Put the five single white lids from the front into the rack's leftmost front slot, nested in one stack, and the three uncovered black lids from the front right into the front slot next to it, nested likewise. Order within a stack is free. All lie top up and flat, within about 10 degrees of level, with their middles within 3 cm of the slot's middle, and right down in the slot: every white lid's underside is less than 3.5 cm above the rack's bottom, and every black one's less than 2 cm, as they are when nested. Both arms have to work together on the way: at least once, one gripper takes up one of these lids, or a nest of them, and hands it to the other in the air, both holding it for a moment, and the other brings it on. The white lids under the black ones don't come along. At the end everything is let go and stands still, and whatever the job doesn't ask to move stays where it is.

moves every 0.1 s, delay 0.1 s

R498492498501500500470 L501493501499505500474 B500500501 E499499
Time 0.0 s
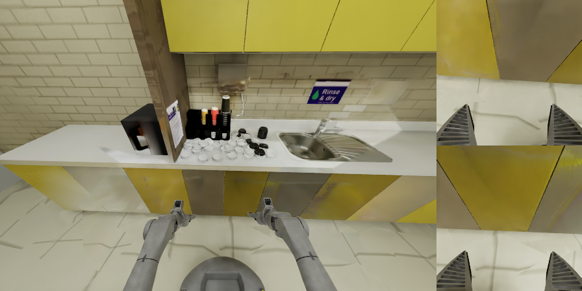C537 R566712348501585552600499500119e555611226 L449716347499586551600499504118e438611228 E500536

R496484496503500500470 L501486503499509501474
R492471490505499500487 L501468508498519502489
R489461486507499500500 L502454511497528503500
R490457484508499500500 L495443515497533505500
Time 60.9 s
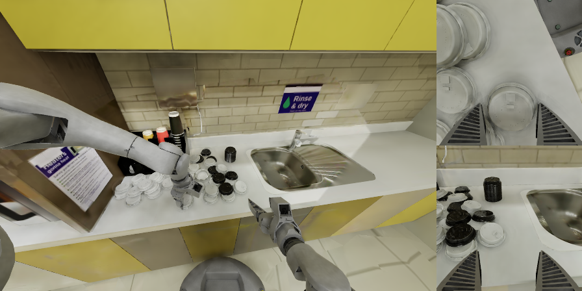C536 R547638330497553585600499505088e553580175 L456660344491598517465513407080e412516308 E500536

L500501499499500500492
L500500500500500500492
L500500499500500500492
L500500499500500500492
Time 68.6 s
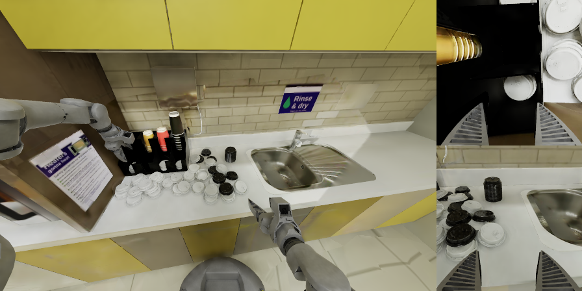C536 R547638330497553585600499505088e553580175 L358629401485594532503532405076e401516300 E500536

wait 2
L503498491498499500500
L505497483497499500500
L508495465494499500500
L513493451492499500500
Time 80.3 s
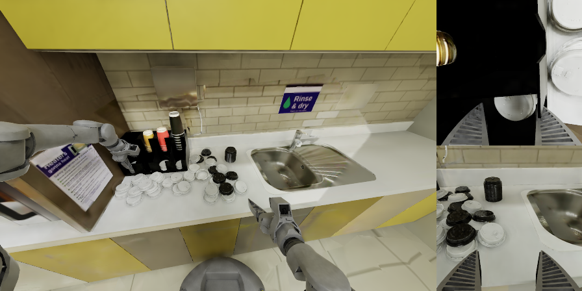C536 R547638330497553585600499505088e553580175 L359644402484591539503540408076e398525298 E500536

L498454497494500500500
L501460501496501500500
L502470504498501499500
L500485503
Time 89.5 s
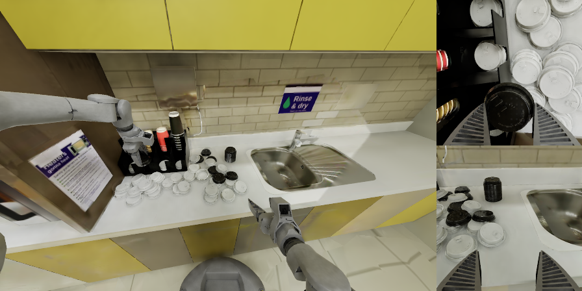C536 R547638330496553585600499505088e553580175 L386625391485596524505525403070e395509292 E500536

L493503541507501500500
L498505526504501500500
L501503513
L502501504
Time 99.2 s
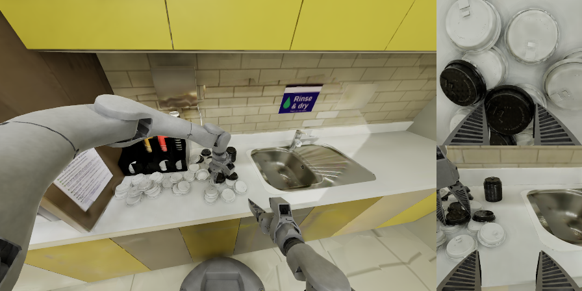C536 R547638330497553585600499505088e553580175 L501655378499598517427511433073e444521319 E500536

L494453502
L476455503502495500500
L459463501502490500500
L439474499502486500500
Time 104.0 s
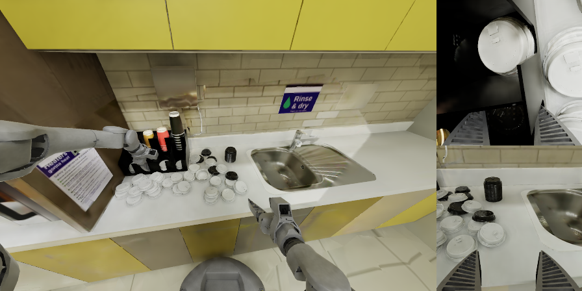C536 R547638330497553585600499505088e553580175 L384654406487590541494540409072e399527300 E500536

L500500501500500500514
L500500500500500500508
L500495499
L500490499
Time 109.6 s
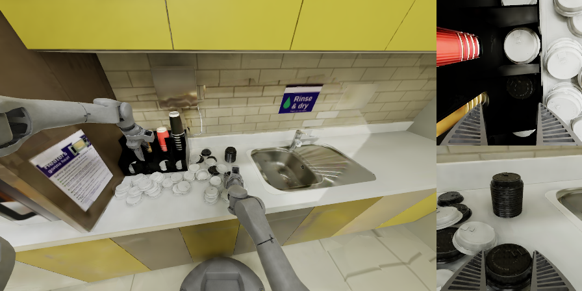C536 R521657386505554584600502493071e539606234 L384629404485594532503532405081e399514298 E500536

R500501500500500500494
R500493501500500500504 L502499491498500500500
R499486502 L504498482497500500500
R496474500503497500500 L510496462494499500500
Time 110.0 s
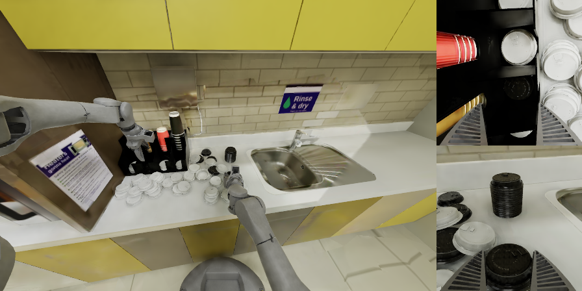C536 R522654387505554584600501493071e540606234 L385629401485594529503530405081e397513296 E500536

R493466496505494501500 L516494446491498500500
R479474484505493500500 L534493448493499500512
R465484475505493500500 L549494456495500500512
R456494469506493500500 L560497462497500500508
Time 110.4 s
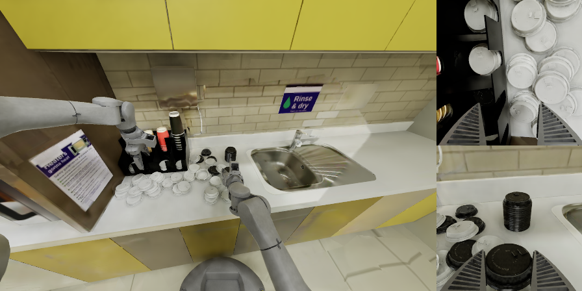C536 R512643382496548588600503503071e542607228 L399628380485597518504519402090e393510291 E500536

R454500467506494499500 L564499466498500500500
R451505466505494499500 L566501469
R451505467505493500500 L567500472499501500500
R451504467505493500500 L569503472497501500500
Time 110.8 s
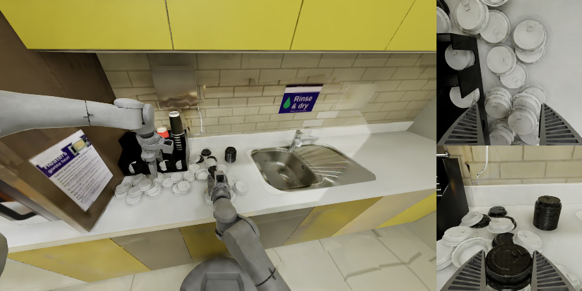C536 R491642369487540591599502513071e544605218 L425627367485598516504517402091e397508294 E500536

R452504467505494500500 L569505473497502500500
R452504468505494500500 L567507475498502501500
R453504469505494499500 L566507475497501501500
R466503477504496499500 L553511478497501500500
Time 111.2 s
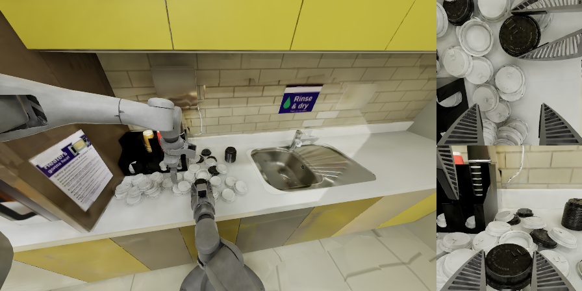C536 R471644356479534592598500522071e544604213 L453627357486598513504514401091e408508304 E500536

R477501485503497500500 L541515482
R489500493 L525515489
R496499498 L516513497e523493509
L506508500
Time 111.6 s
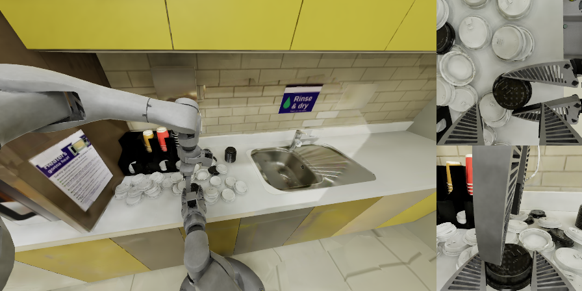C536 R465644352477532592597499525071e543603212 L465634350486598511503511401091e418508310 E500536

L503501503
L502500503
L502501502
L501501501
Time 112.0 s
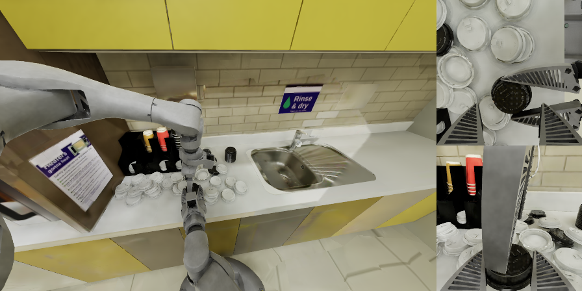C536 R465644352477531592597499525071e543603212 L465634351486598511503512401091e420507311 E500536

hold
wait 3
L500507500
L500513499
L499518499
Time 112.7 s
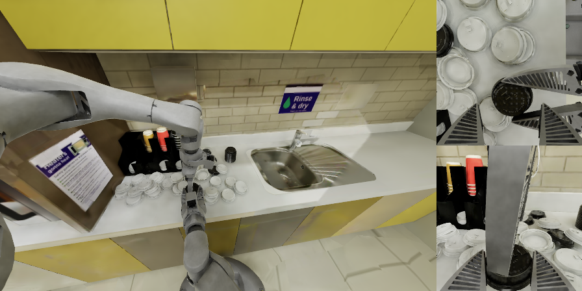C536 R465644352477531592597499525071e543603212 L465637351486598512503512401091e421508311 E500536

L499519500e509501504
L499517500e512496504
L501509503
R502500501 L501507504
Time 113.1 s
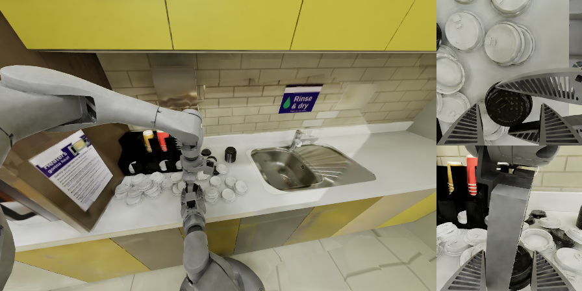C536 R464644351477531592597499525071e543603212 L465644351486598511503512401091e423509313 E500536

L501509501
L500506501500500501495e511493502
L500502501500500501495e513487501
L501496504501501500492
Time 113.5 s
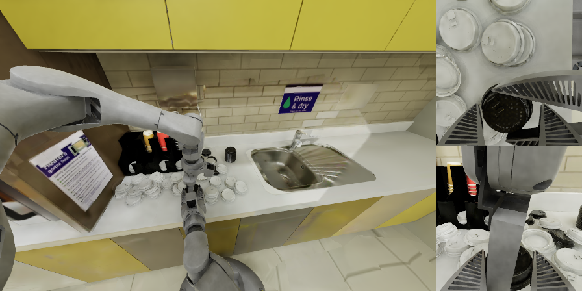C536 R465644352477531592597499525071e543603212 L465647350485598510503511401087e425509313 E500536

L501497505501501500492
L501499503501500500492
L501499502501500500492e505493499
L500499500500500500492e505492499
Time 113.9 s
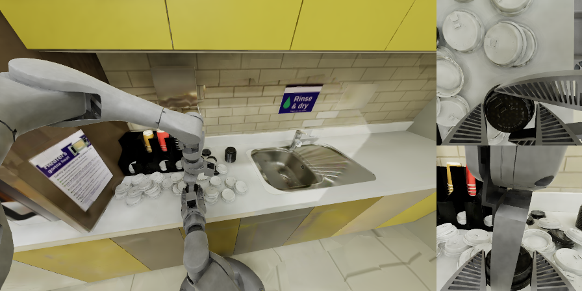C536 R465644352477531592597499525071e543603212 L465646351486598512503512401075e427507313 E500536

L500498502500500500492
L500500500500500500492
L500500500500500500492
L500500500500500500495
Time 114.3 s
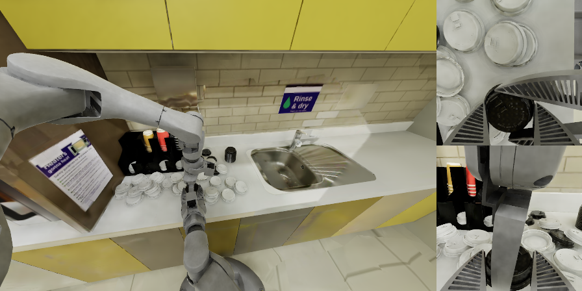C536 R465644352477531592597499525071e543603212 L465646351486598512502512401071e428506313 E500536

R500501500500500500531 L500500500500500500495
R500500500500500500531 L500500500500500500506
R501497492500500500519
R503495484 Le510488499
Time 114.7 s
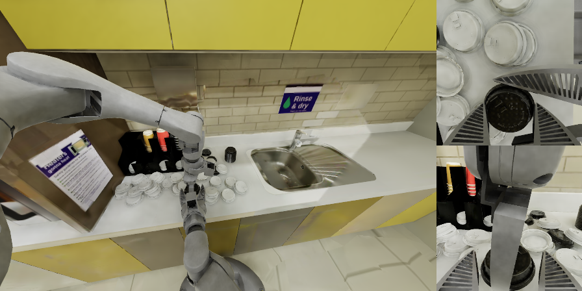C536 R466643351477531592597499524100e544603210 L465646351486598511502512401071e428504313 E500536

R505491469 L499492502e510481496
R508488458 L501481509
R509488453 L490474508
R510489453 L482468511
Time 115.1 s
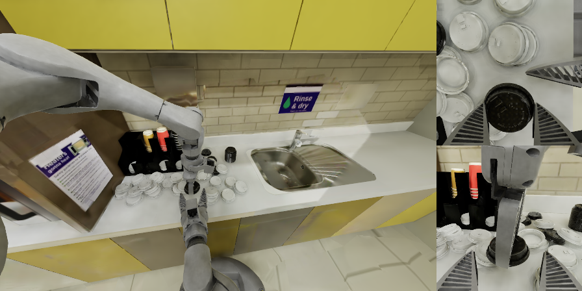C536 R469638338477530593597499524100e550600201 L464641352485598511502512401071e428498310 E500536

R507492463 L464473519
R505495473 L448482522502499500500
R502497485 L441486523
R499499494 L440488524502499499500
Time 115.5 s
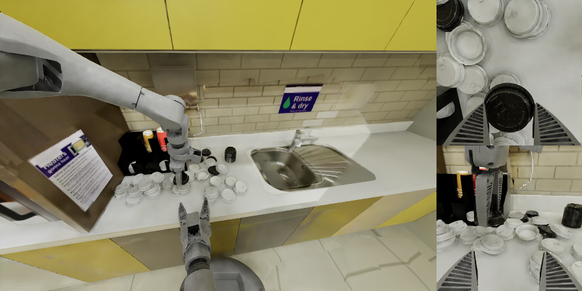C536 R472636327477531592597499524100e555597193 L444633360484598512502513401071e420491304 E500536

R498498498 L439489526503499498500
R498498499 L439489526503499498500
R498498499 L439490526502498499500
R498498498 L439492526502498499500
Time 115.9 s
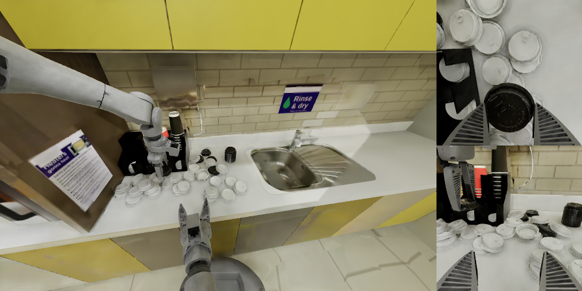C536 R472636327477531592597499524100e555596193 L419629371485598515503516401071e410491297 E500536

R498498499 L438494526503499499500e477513490
L437495526e478517492
L444500529503499499500
L451502536505499499500
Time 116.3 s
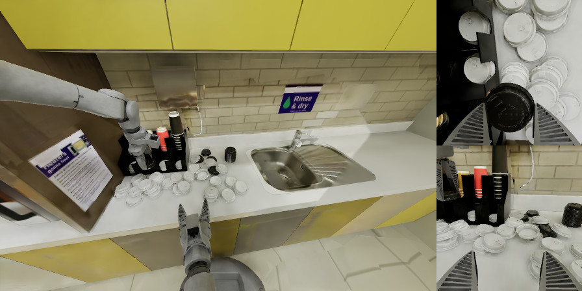C536 R471635326477531592597499525100e556596193 L393626384484597520504521402071e404496296 E500536

L468503544507500499500
L481505550508501500500
L493506537506502500500
L498507522503501500500
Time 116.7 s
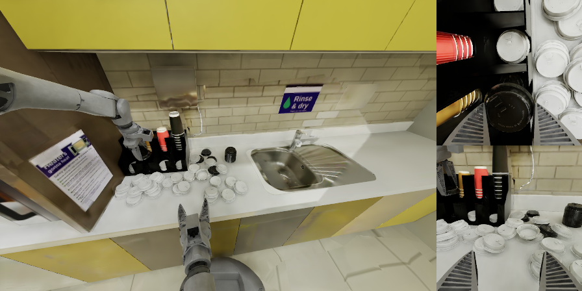C536 R471635326477531592597499525100e556596193 L384626402484594530503531405071e406502301 E500536

L501504510
L502503503
L503502500
L503501500
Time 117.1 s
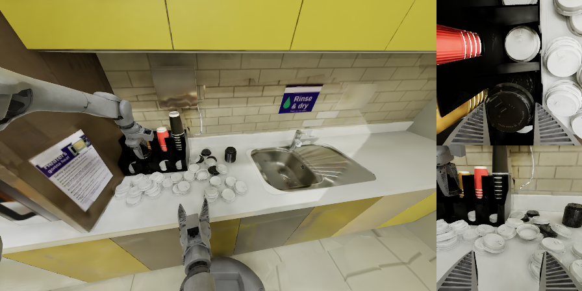C536 R471635327477531592597499525100e555596193 L383627404484594531503532405071e408505303 E500536

L503501500
L503501500
L502501500
hold
hold
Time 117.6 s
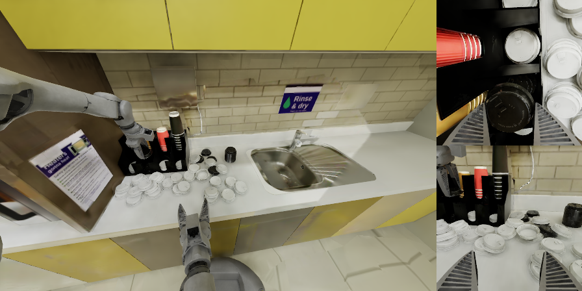C536 R471635327477531592597499525100e555596193 L384627404485594531503532405071e408505303 E500536

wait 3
L499507500501500500500
L499515500502501500500
L499535496503502500500
L498548495504502501500
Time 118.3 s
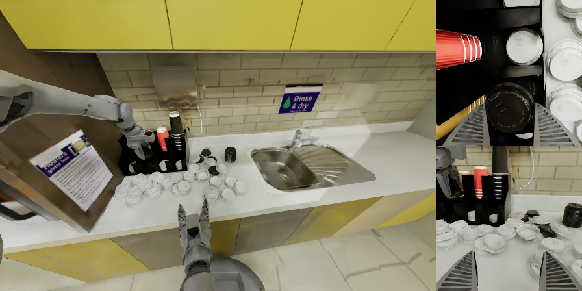C536 R471635327477531592597499525100e555596193 L384632406486592536501536407071e407508303 E500536

L497546492503501501500
L497538493502501501500
L497528495
L497523497e498516502
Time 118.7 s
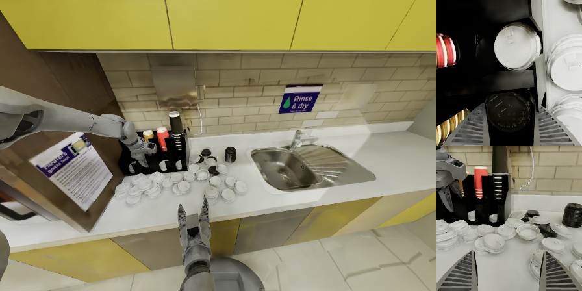C536 R471635327477531592597499525100e555596193 L383647404485591539499540408071e406515304 E500536

L499517501e499515502
L497519496
L499512497
L501504499
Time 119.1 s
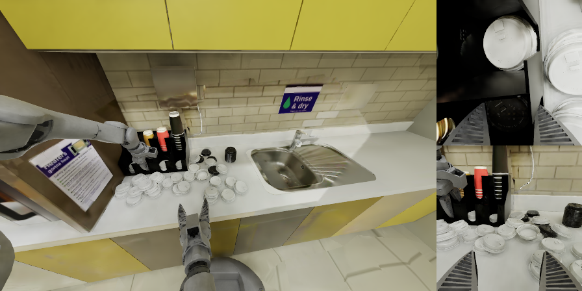C536 R471635327477531592597499525100e555596193 L383652405485591539499540408071e406519305 E500536

hold
hold
L501501503
L501502505501500500500
L501502503
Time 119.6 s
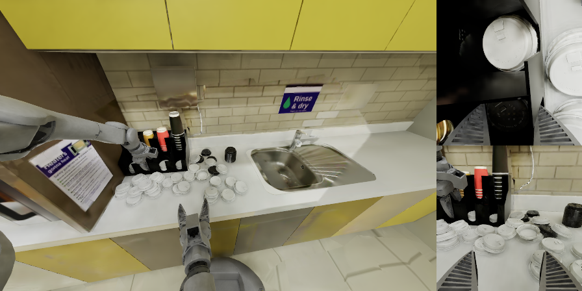C536 R471635327477531592597499525100e555596193 L383653406485591540499540408071e406520305 E500536

L501502501
L500500501500500500514
L501500501500500499508
L501495500
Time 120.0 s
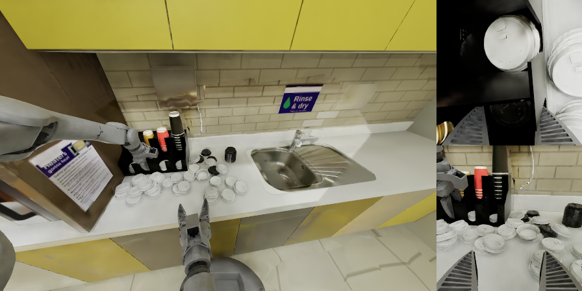C536 R471635327477531592597499525100e555596193 L383653406485590540499541409079e406520305 E500536

L501491499
L500479499
L497470497
L496456498497498501500
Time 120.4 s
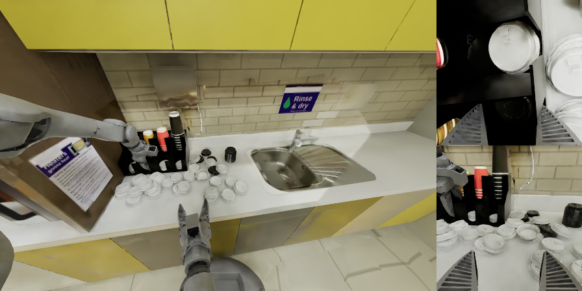C536 R471635327477531592597499525100e555596193 L384646405487591540499540408079e406516304 E500536

L497447498494497501500
L498455502495498500500
L498469503497498500500
L500485502
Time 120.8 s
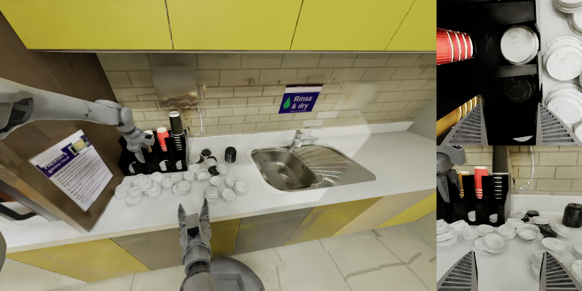C536 R471635327477531592597499525100e555596193 L383631404485594532502532405079e406508302 E500536

L501493503e497500498
L500497501e496502498
L496502497
L497502497
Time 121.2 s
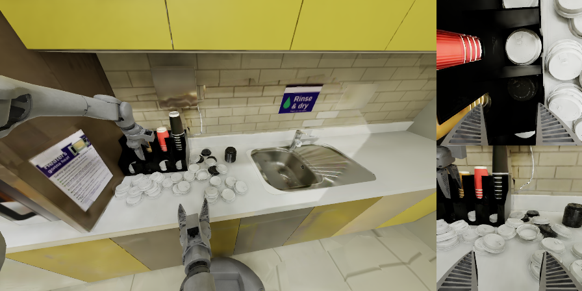C536 R471635327477531592597499525100e555596193 L384628405486594532502533406079e406507302 E500536

L498502498
L498501499
hold
hold
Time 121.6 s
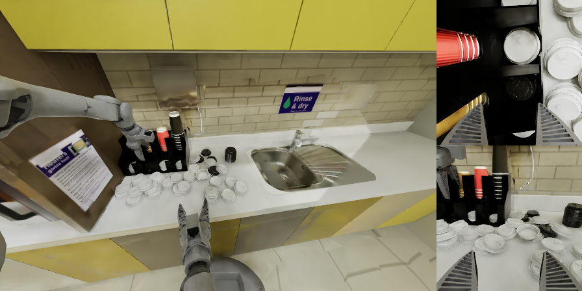C536 R471635327477531592597499525100e555596193 L384629404485594532502532405079e405507302 E500536

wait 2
L504497491499500500511
L508495482498500500511
L516488462495499500508
L522483446493498499500
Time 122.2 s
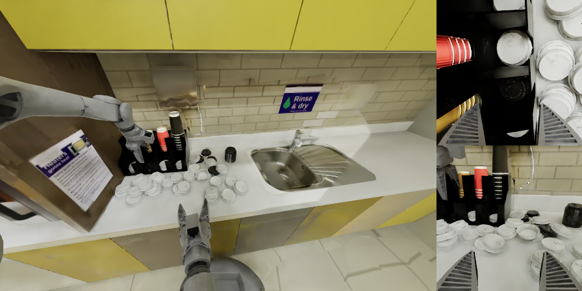C536 R471635327477531592597499525100e555596193 L387629395484595527503528404089e402503297 E500536

L526478442493499499500
L526477442494499499500
L520481459496499499500e482490471
L513485475e487497480
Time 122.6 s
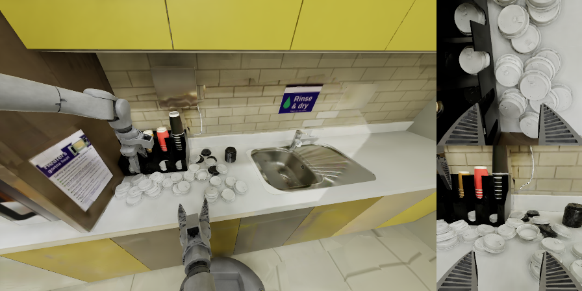C536 R471635326477531592597499525100e555596193 L396622372485597517504518402089e396496287 E500536

L506494488
L502497497
hold
hold
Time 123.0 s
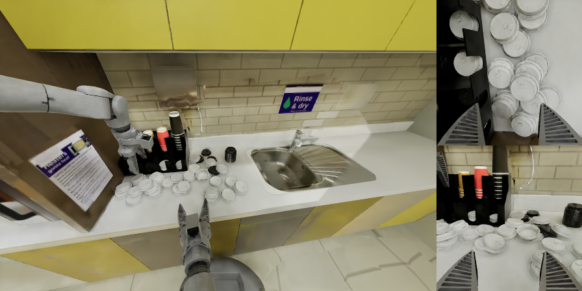C536 R471635327477531592597499525100e555596193 L397620369485597517505518402089e393495283 E500536

hold
hold
hold
hold
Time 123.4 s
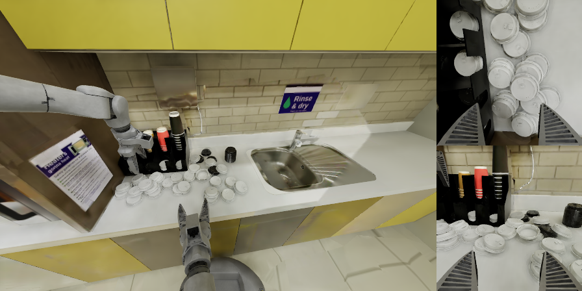C536 R471635327477531592597499525100e555596193 L397620369485597517505518402089e393495283 E500536

hold
hold
hold
hold
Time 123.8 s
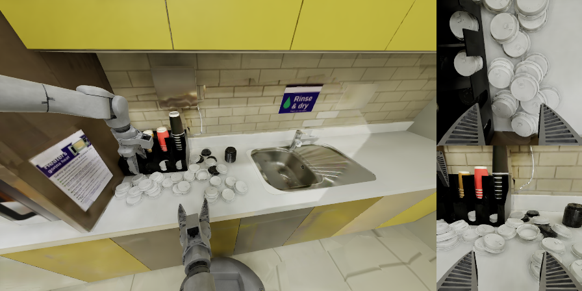C536 R471635327477531592597499525100e555596193 L397620369485597517505518402089e393495283 E500536

hold
hold
hold
hold
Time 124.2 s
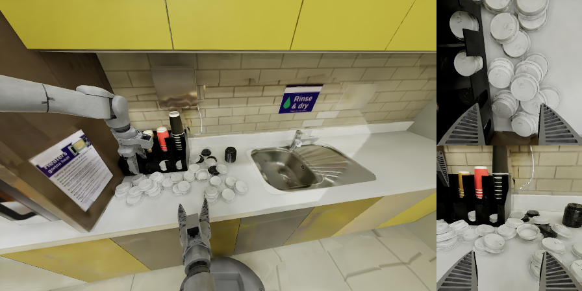C536 R471635327477531592597499525100e555596193 L397620369485597517505518402089e393495283 E500536

done
